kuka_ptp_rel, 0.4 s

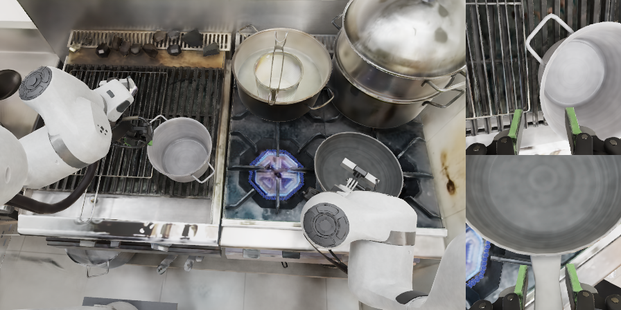R joints 18 -18 2 -172 -68 156 119, 325 -216 123, 38 -27 -89, -56 -83 1, 37. L joints 7 -8 -7 -153 -29 153 26, 457 289 173, 20 -20 -96, 1 -98 21, 42. Camera 71 -7 928, 43 6 -90, 7 -100 -3

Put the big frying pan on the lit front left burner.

R: PTP_REL {A1 5.51, A2 2.69, A3 4.90, A4 3.29, A5 3.50, A6 -2.12, A7 1.63}
R: GRIP(0.2)
L: PTP_REL {A1 0.04, A2 0.14, A3 -0.03, A4 0.05, A5 0.16, A6 0.06, A7 -0.08}
L: GRIP(42.8)
